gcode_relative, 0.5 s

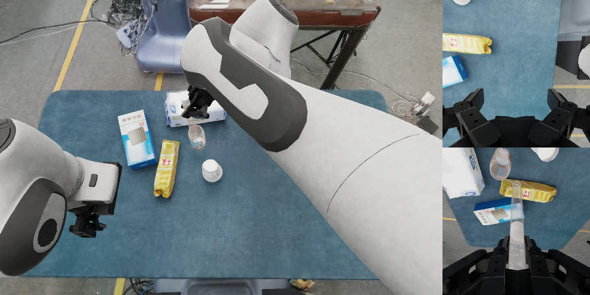R 561 62 333, -2 58 -82, -100 -6 -2, 19. L 325 249 307, -3 2 -100, -100 3 3, 85. Camera 212 -21 873, 40 0 -92, -3 -100 -1

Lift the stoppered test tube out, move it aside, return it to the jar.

T1 G91 G1 X27.9 Y7.3 Z-42.6 A0.1 B0.1 C-0.3 S0.0
